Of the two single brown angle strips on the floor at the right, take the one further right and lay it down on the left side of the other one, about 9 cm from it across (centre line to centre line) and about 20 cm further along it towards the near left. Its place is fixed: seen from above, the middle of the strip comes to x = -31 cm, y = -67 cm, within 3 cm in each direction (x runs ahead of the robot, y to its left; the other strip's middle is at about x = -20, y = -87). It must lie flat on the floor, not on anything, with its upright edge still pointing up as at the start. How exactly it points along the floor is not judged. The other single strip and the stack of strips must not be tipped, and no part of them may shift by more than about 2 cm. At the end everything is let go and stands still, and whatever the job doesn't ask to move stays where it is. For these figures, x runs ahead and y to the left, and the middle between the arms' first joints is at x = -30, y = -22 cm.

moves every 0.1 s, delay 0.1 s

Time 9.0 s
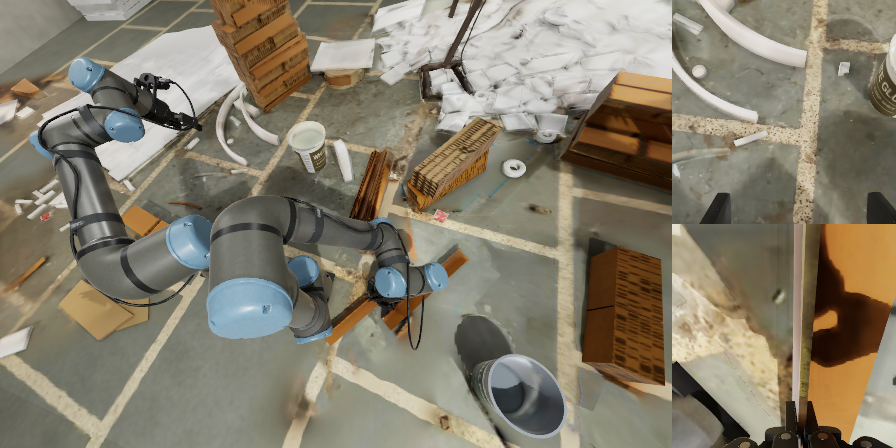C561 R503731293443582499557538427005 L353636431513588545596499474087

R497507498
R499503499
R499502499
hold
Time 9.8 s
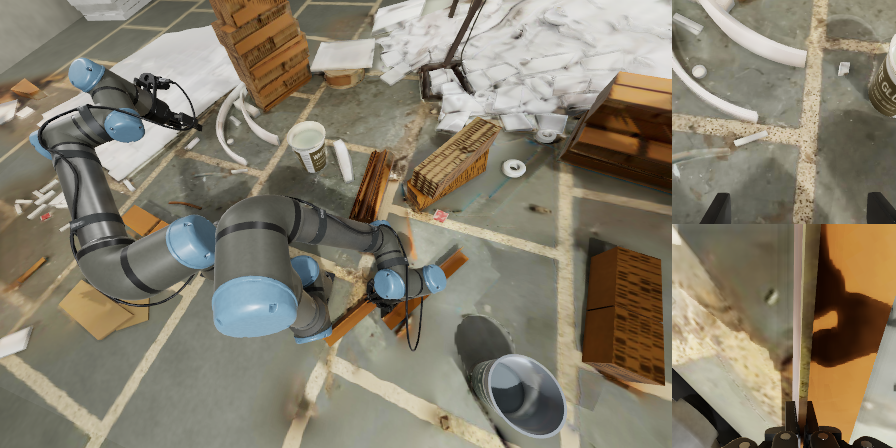C561 R502733292443582499557538427018 L353636431513588545596499474087

R501499500500500500513
R504494500
R507490500
R513481501
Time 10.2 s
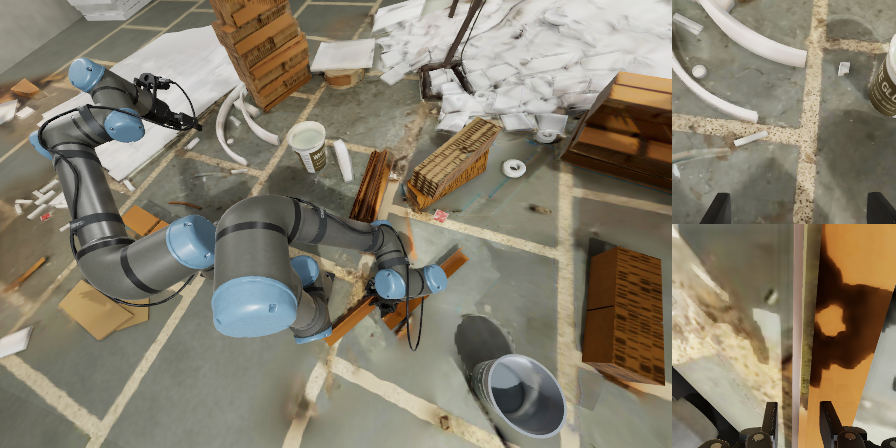C561 R503731292443582498556538427031 L353636431513588545596499474087

R517475500
R524465501500500500514
R526460500500500500514
R528459501500500499539
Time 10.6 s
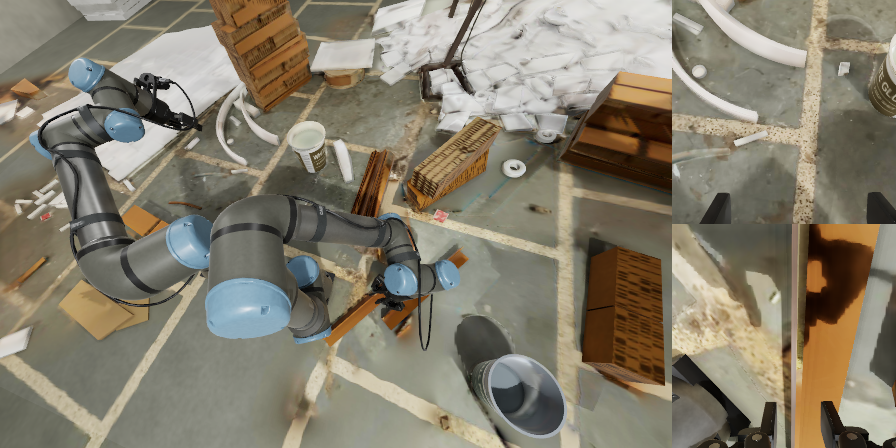C561 R511720293443582498556538427044 L353636431513588545596499474087

R527461500500500499528
R522467501500500500540
R519472500500500500529
R509485500500500500517
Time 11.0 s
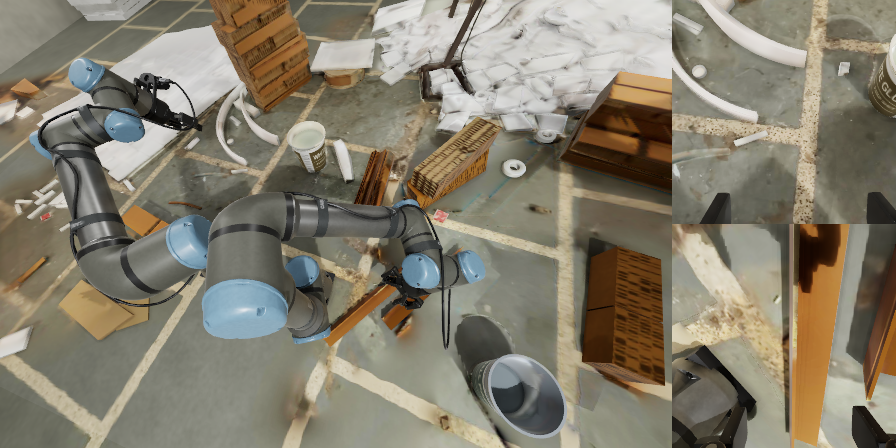C561 R519708293443582498557538427083 L353636431513588545596499474087

R504494500500500500505
hold
hold
hold
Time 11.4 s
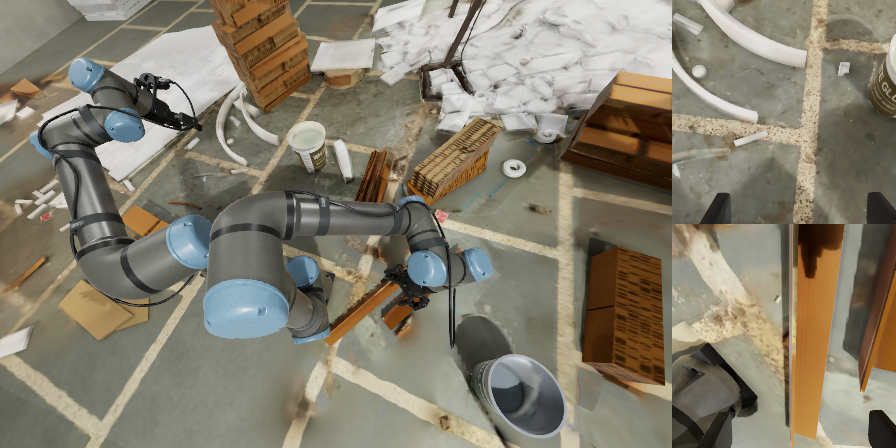C561 R521706293444583498557537427088 L353636431513588545596499474087

hold
hold
hold
hold
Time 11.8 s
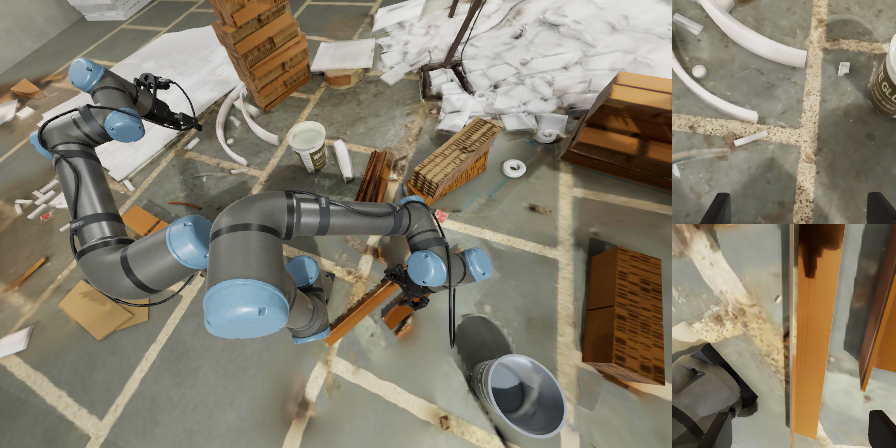C561 R520706293443582498557537427088 L353636431513588545596499474087

hold
hold
hold
hold
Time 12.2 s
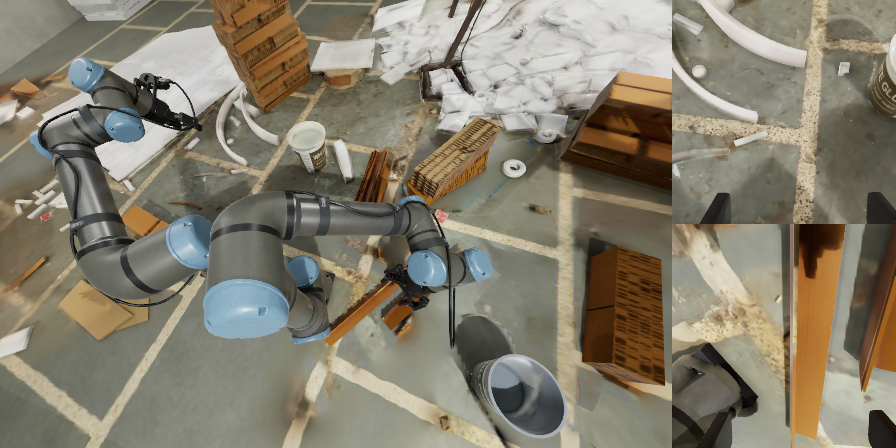C561 R520706293443582498557537427088 L353636431513588545596499474087

hold
hold
hold
hold
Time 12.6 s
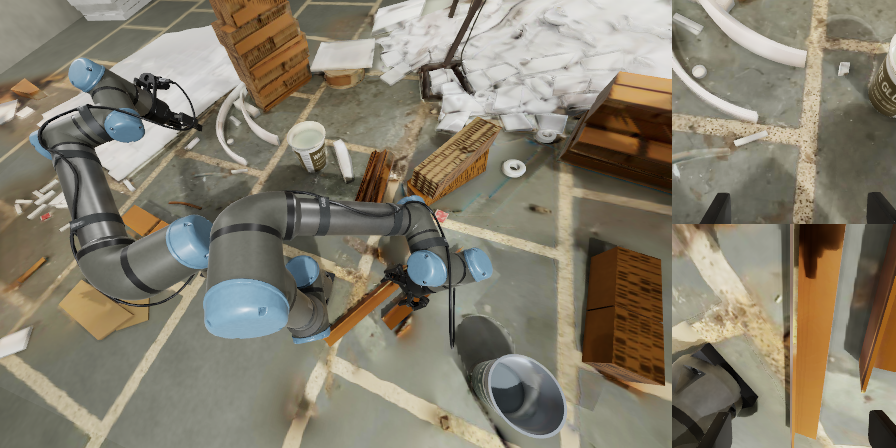C561 R520706293443582498557537427088 L353636431513588545596499474087

done
